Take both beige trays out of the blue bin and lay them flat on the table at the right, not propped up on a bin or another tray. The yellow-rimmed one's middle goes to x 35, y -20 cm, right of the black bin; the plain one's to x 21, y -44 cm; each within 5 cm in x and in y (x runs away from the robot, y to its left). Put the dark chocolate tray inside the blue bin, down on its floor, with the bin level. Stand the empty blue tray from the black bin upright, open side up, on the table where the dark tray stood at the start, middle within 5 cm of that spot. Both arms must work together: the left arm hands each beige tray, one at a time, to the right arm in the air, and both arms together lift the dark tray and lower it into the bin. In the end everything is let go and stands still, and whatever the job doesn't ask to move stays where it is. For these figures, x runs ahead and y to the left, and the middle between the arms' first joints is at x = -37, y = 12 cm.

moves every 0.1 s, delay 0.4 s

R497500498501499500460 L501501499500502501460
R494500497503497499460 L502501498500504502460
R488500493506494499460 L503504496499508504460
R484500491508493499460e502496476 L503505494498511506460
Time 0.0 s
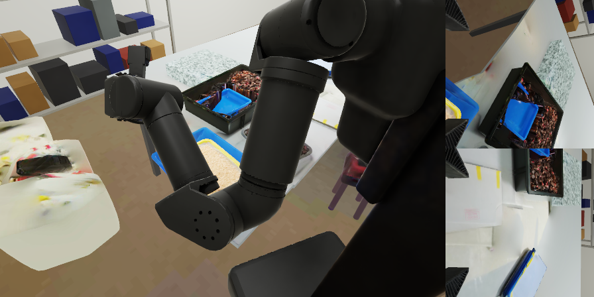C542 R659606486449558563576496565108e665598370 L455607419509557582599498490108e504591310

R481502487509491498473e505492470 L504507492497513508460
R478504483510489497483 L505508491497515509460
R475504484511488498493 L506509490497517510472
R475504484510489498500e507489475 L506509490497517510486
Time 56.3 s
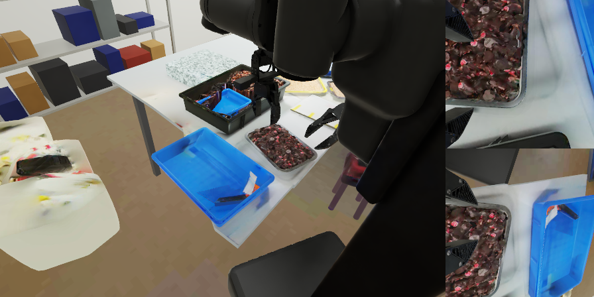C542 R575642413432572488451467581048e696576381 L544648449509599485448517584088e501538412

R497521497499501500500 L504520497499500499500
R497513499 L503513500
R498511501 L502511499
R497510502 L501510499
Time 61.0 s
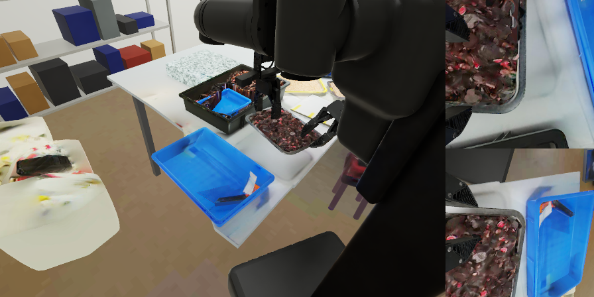C542 R571639412434573485451473583042e691581381 L544643448507599489448513585082e497542409

R498496506 L506500494
R498496506 L506500494
R498496506 L507500494
R498496506 L507500494
R498496506 L506500494
R498496506 L506500494
R498496506 L507500494
R498496506 L507500494
R495496505 L503500493
R493496503501500500500 L500500491
R486496500 L493500487498499499500
R481496498501499501500 L488500485
R476495495501498501500 L483500482499498499500e480491490
R474496494501498501500 L480500481e478488488
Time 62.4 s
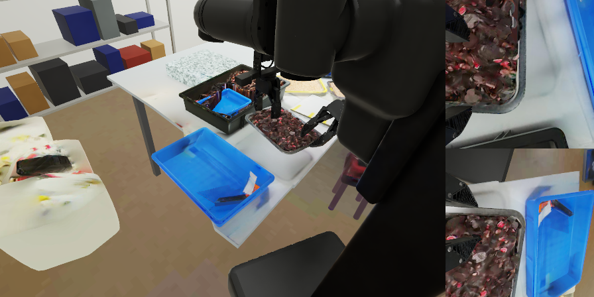C542 R570639412434574484450473583042e690582381 L543643448507599489449513585082e496541409

R471495493501498501500 L477500480498498499500
R472496493 L478500479498498499500
R471495493502499502500 L479500480
R471495492502498502500 L479500480499498498500
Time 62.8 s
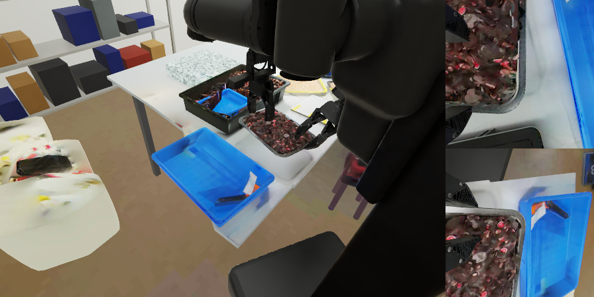C542 R564639409435574482448474581042e685586382 L536643444507599490446512584082e490539405

R471495493 L479500479498498498500
R471495493501499501500 L479500480e482489483
R471495493 L479500480498499499500e483488483
R471495493502499502500 L478500480
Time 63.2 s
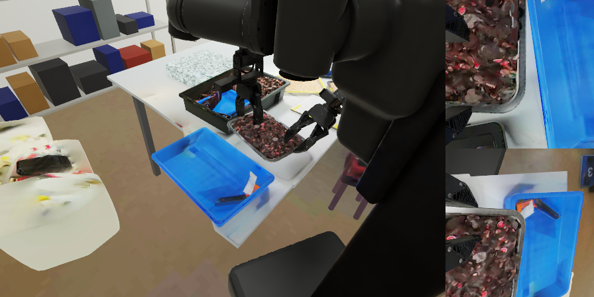C542 R553639403436574480445474579041e675593382 L523643437507599490443512582082e480536398

R471496492 L479500480498499498500
R471496492501499501500 L479500480
R471495492 L479500479499499498500
R471495493 L479500480
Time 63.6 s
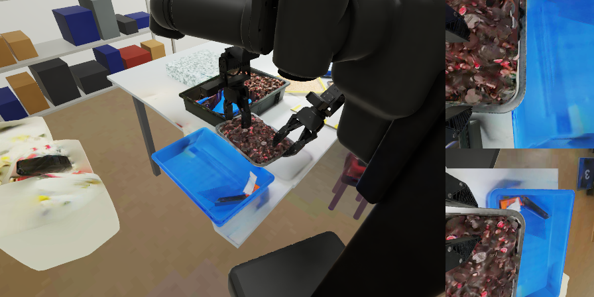C542 R544639399436574478444474578041e666598383 L514643433507599490442512580082e473533392

R471495492502500502500 L480500480
R471495492 L480500480498499499500
R471495493 L479500480
R470495493501500501500e474503510 L479500481
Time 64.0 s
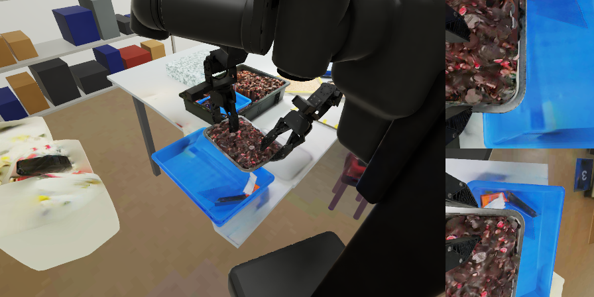C542 R534639394437574477442475577041e656601382 L503643427507599491440512579082e467531383

R470495492e474502512 L479501481
R470495493 L480501481
R471496492 L481501481
R471496493 L481502481
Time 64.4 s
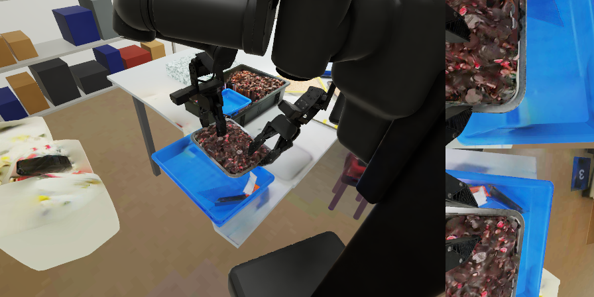C542 R523639389437574476441474577041e647603381 L492642421507599491440512579082e462529374

R476502496e481499508 L485507484
R480506498e486498511 L489512486
R488514502 L496519489
R491519503 L500526490498499498500
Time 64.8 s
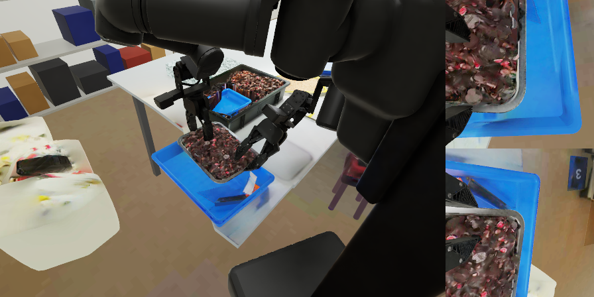C542 R513639383437574476441475576041e637603383 L481643416507599491440512579081e459528366

R495523505 L504529492498500498500
R497521506e502499509 L505527492
R498513506e502499512 L506519493
R498511507 L506516493
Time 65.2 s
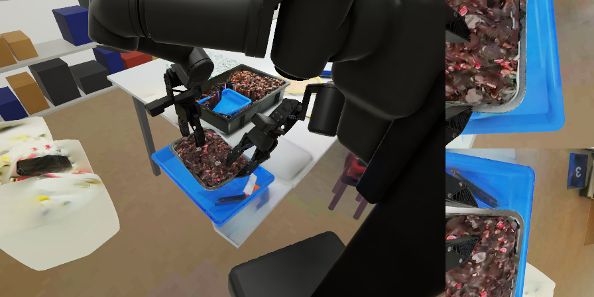C542 R507646380437574476441474576041e632603385 L476649413507599491439511579081e458530363

R497509507 L506515494
R498509506 L507514493
R498506506 L507510494
R498504506e501499510 L507508494
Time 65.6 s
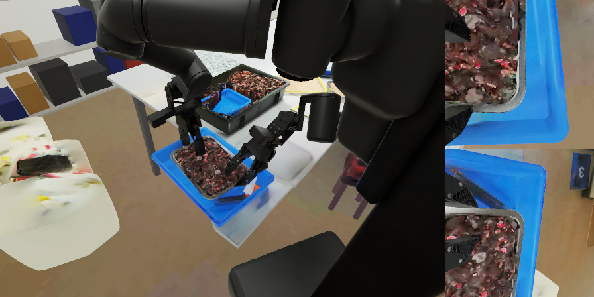C542 R507654380437574476441475577041e633603387 L475657413507599491440512579081e459534365

R498502506e501498512 L507507494
R498502507 L507507494
R498502507 L507506494
R497500506 L507505494
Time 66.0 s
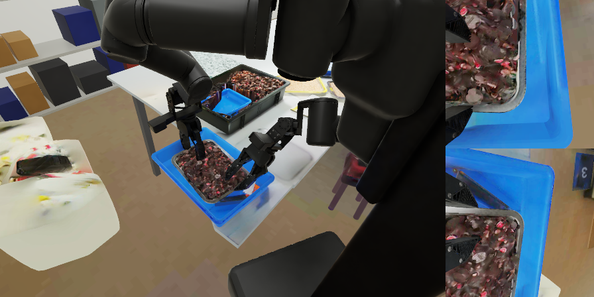C542 R507658379437574476441475577041e633603387 L476661412507599490440512579081e459536367

R498500506 L507505494
R498502506e500498509 L507506494
R499502506e500498509 L508504493
R500501508 L507502494
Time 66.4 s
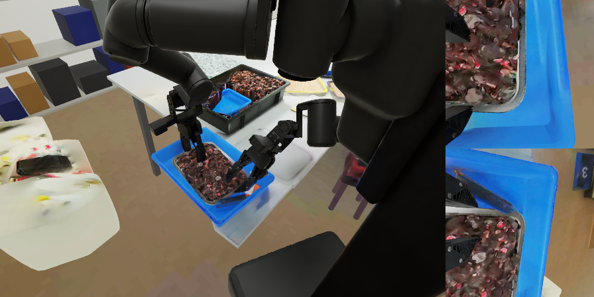C542 R507660379437574476441475576041e633603390 L476663412507599491440512579081e460537367

R500501508 L507502494
R500501508 L507502494
R500501508 L507502494
R500501508 L507502494
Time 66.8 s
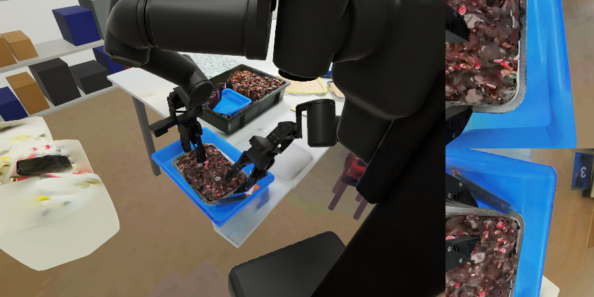C542 R507660379436573476441474576041e633602391 L476664412507599491440512579082e460537367

R500501508 L507502494
R500501508 L507502494
R500501508 L507502494
R500501508 L507502494
R500501508 L507502494
R500501508 L507502494
R500501508 L507502494
R500501508 L506502495498500498506
R500501508 L506502495498500498506
R500501507 L504501496498500498505
R500501506 L502500498
R500500504502501500509e500498508 L500500499
R501500503502501500509e500498508 L499500500
R501500500501500500507 L499500501
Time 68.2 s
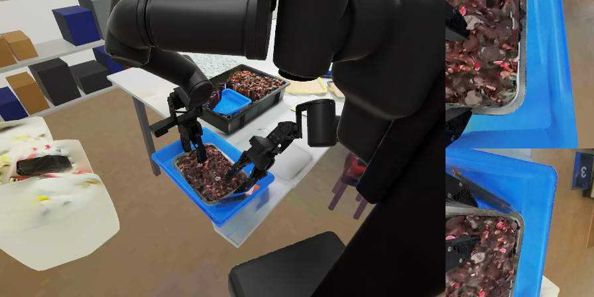C542 R507660379436573476441474576041e633602392 L477664411508599490440513579087e460538368

R501500496 L498499502
R502497495 L498497502
R502494494 L498495502
R502490493 L498489501
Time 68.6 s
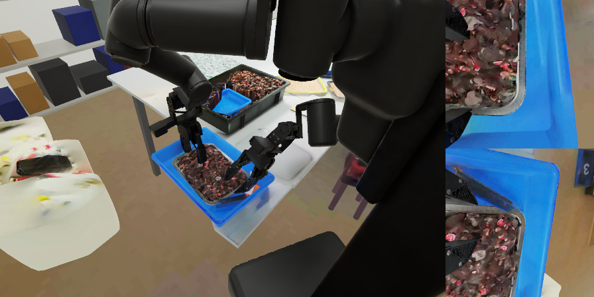C542 R507660380436574478442472577048e633602393 L477664411509599489440515578088e460538368

R503487493e501499507 L498483500
R503482493e501498509 L498476502
R503478496 L497471503
R502477495 L497470503501500501460
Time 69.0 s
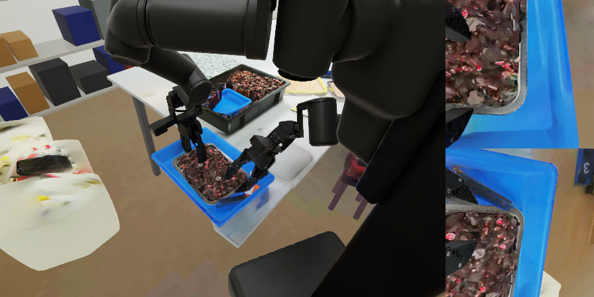C542 R507658380436574479442472577049e634602394 L477663411509599488440515579088e460537368

R501480495 L497472503501500501460
R501486496 L498480503501500501460
R500489496 L497486503501500501460
R500494496 L498493501501500500471
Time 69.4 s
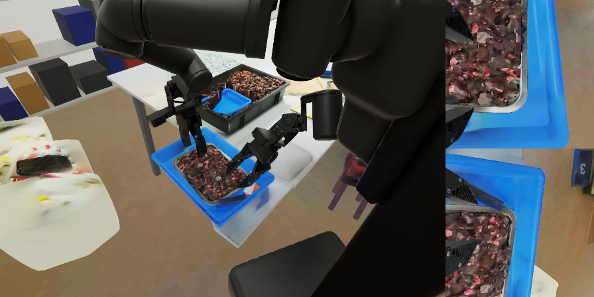C542 R508651379436574478442472577049e634601396 L477653411510599488440515578084e458532364

R500497496 L497497501501499500482
R501499496 L498500501500500500494
R501500496 L499500502
R501500496 L498500502
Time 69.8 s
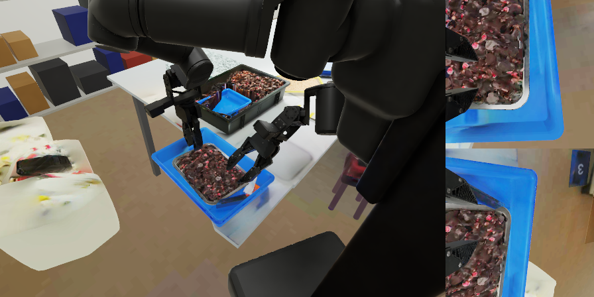C542 R508646379436574479442472577049e633601397 L477646411509599488440515579032e458529362

R501500496 L498500501
R501500497 L498500501
hold
hold
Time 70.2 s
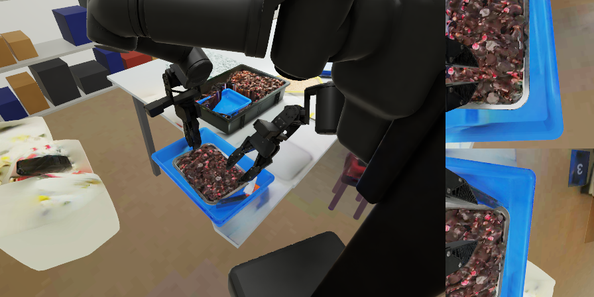C542 R508645378436573478442472577049e633601397 L477646411510599488440515579021e457529361

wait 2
R500499502e501500500
R500497509498502500500e502500499
R499494520496506501500e504501498
R500492530494509501500e507501498
R503490540492511501500e510501497
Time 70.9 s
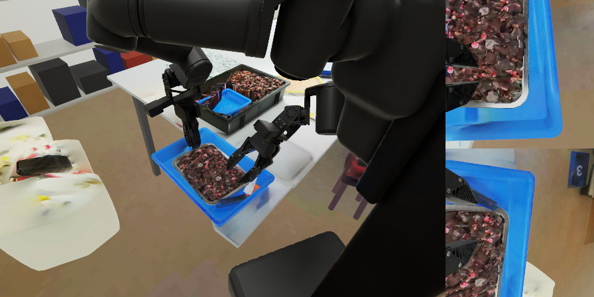C542 R508645377436574478442473576049e633601397 L476646412509599489440515579021e457529361

R507488549491513502500e512501496
R512487558491515502500e515501495
R517487564490516502500e516501494
R524486570490518503500e517501493
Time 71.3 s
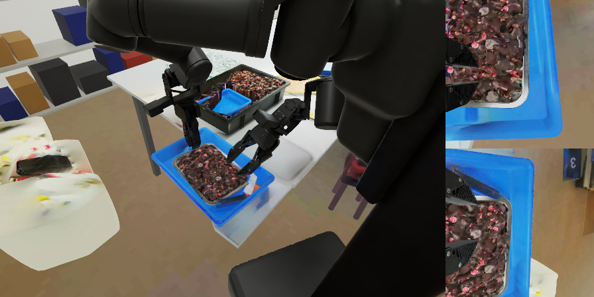C542 R508643386434572478449477583049e635601396 L476646412509599489440515579021e457529361

R532487574491519504500e521500492
R540487575492519504500e522500492
R549487576493519504500e522499491
R556486575494519504500e523498491
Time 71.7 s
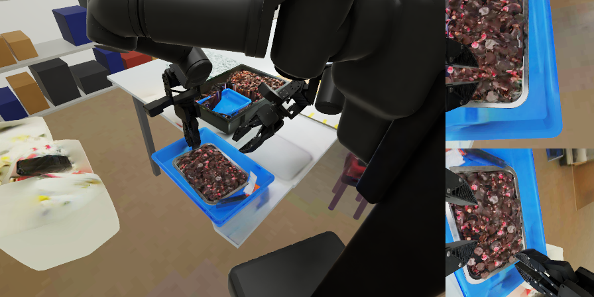C542 R515636412427566484470490595049e641602393 L476646412509599489440515579021e457529361

R562486572496518503500e524497491
R566485566497518503500e524496491
R569484560498517503500e524496489
R570484553500516502500e523495489
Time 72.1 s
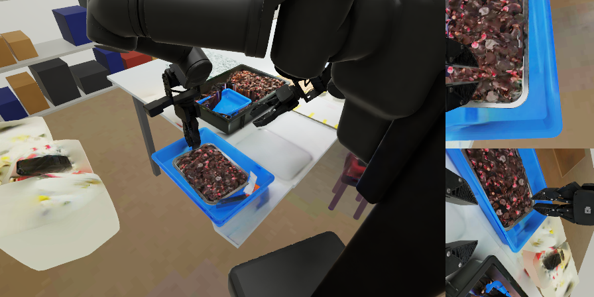C542 R533631440420560497496500600049e650602390 L476646412509599489440515579021e457529361

R568482546501514502500e522494490
R564482538502512502500e520494490
R559483532502511501500e518494491
R551484524502509500500e515495493
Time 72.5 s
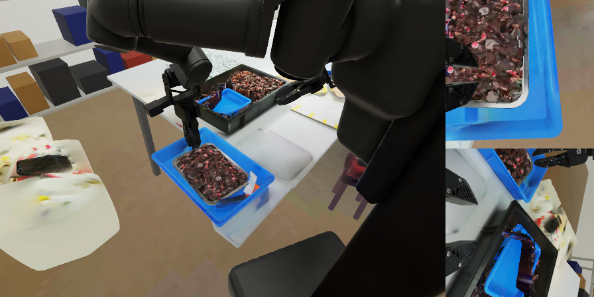C542 R560624464419557513519503598049e658600386 L476646412509599489440515579021e457529361

R541486519502507500500e512495494
R530489513502505500500e509496495
R519493508501503500500e506497497
R508496503e503499499
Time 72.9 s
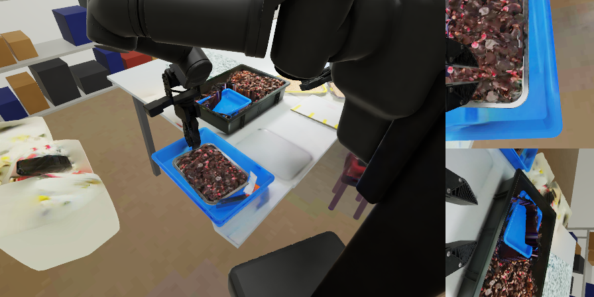C542 R583617477421555526532502595049e665598383 L476646412509599489440515579021e457529361

R502499501
hold
hold
hold
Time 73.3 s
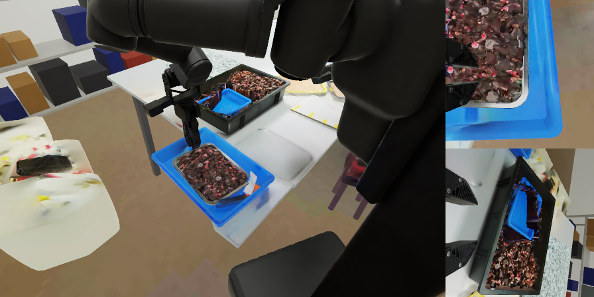C542 R591614480422554531537501593049e668597382 L476646412509599489440515579021e457529361

L502500508502500501500e501499505
L508499530505500501500e505498518
L519497558510500500500e511496536
L532494584515499499500e519494549
L544489598518498499500e526494556
L555484604519497498500e533496557
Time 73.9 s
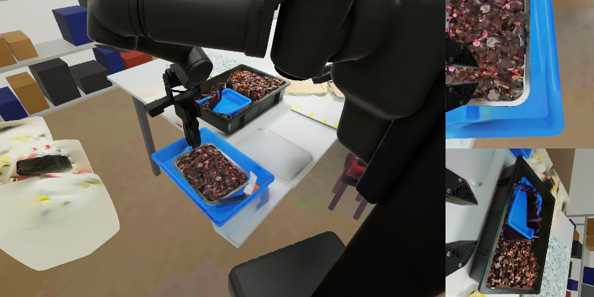C542 R591614480422554531537501593049e668597382 L477646414509599491439513579021e458528364

L563481599519496497500e537497553
L563480586517495497500e537499545
L555482564513496497500e532500534
L536488538508497497500e520500520
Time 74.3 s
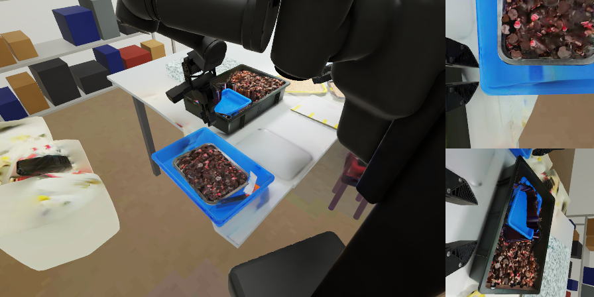C542 R591614480422554531537501593049e668597382 L492643448510599513437497578021e466526382

L515496515503499499500e508500508
L503500503
hold
hold
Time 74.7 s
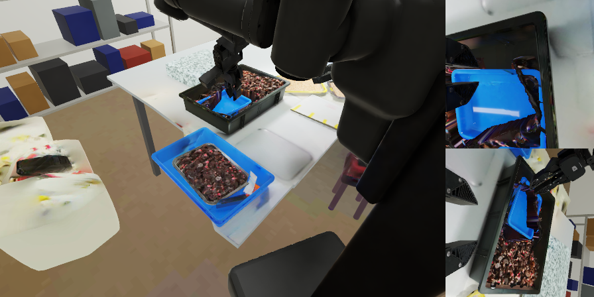C542 R591614480422554531537501593049e668597382 L514635479513593534432483571021e479526398

hold
L501503499
L501506499
L500511500
L500515500500501499500
L500521499
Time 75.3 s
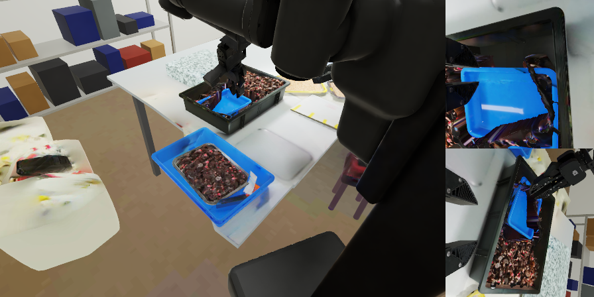C542 R591614480422554531537501593049e668597382 L517635481513592536431482570021e481526400

L499525498499501500500
L500525499
L500523499500501500500
L500515499
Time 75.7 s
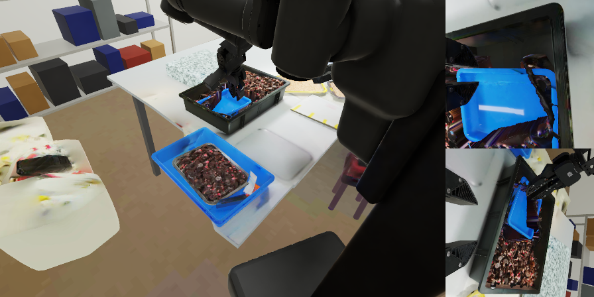C542 R591614480422554531537501593049e668597382 L516640482514592536432483571021e482529400

L499513499
L499511501
L499512500
L500508499
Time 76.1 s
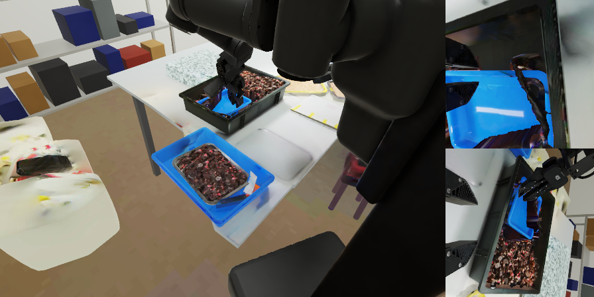C542 R591614480422554531537501593049e668597382 L516648481514592536433483572021e483534402

L500507500
L500506500
L500507500
L500507500
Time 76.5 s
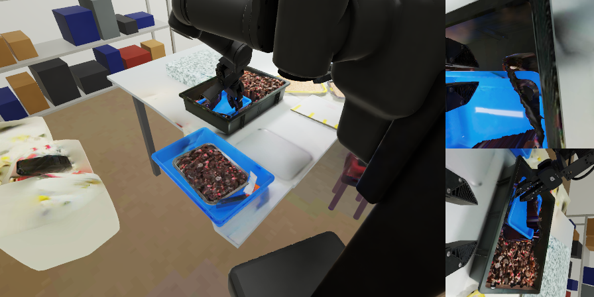C542 R591614480422554531537501593049e668597382 L516652482514592536433483572021e484537402

L500505500
L499504499
L500504500
L500504500500501500478
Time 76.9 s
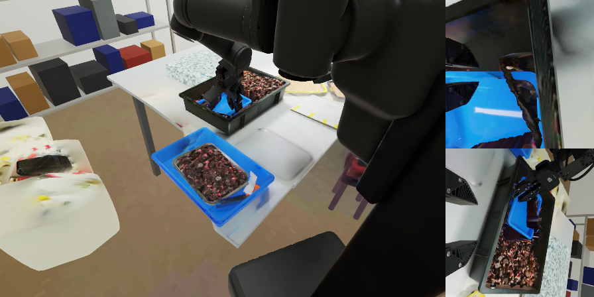C542 R591614480422554531537501593049e668597382 L516654482514592536433482572021e485538402

L501502500500501500478
L500501499500500500486
L500501499500500500489
L500501499499500500489
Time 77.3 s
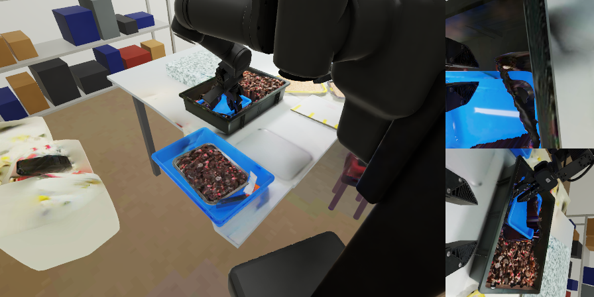C542 R591614480422554531537501593049e668597382 L515655482514592536433482572018e485539402

L501501499499500500489
hold
hold
hold
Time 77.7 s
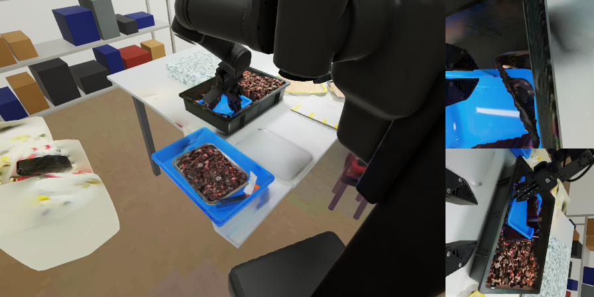C542 R591614480422554531537501593049e668597382 L515655483514592536433482572011e486539403

hold
L500499499
L500497500
L501491501
L502486502
L502476505
L502469507
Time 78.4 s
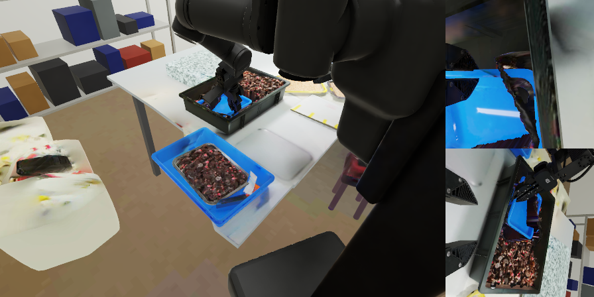C542 R591614480422554531537501593049e668597382 L516655482514593535433483572011e486538403

L502463509
L502460508
L504462506
L506465504
